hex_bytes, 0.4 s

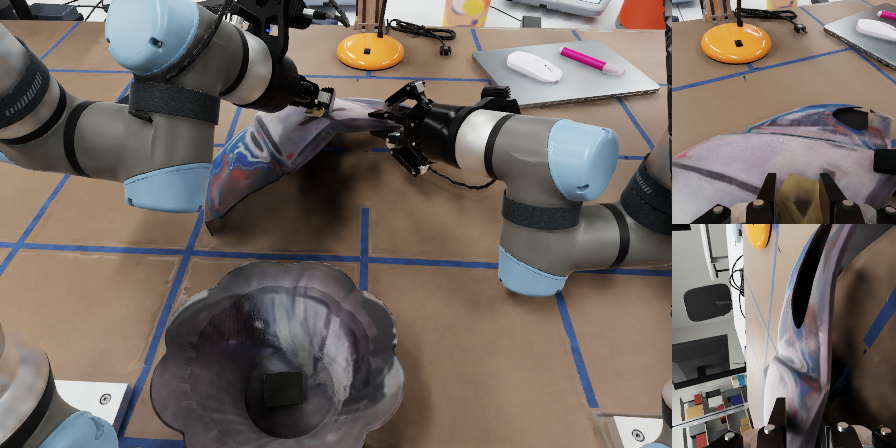R 61 394 572, -61 34 71, 13 93 -34, 22. L -28 365 584, 44 62 64, 86 -8 -51, 30. Camera 481, -1 73 68, 100 1 0

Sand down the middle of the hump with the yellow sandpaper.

8007E48048148057F9FF08067AC82F7F27F87EDFFD
